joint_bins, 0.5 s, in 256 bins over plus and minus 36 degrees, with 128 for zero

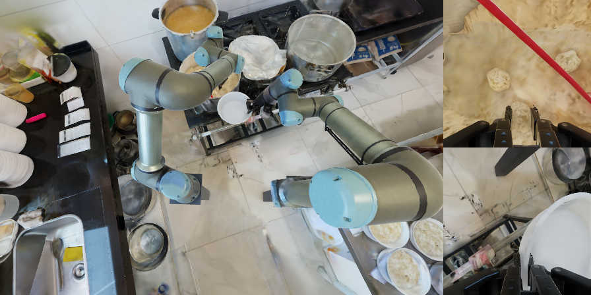R joints 97 -94 129 -133 -68 18, 388 -23 140, 7 39 -92, 14 91 40, 9. L joints 67 -54 85 -109 -97 14, 616 154 36, -23 -1 -97, 57 81 -15, 24. Camera -69 90 986, 29 3 -96, 3 -100 -3

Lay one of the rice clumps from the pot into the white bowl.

128 128 128 128 128 128 25 128 127 128 129 128 128 71
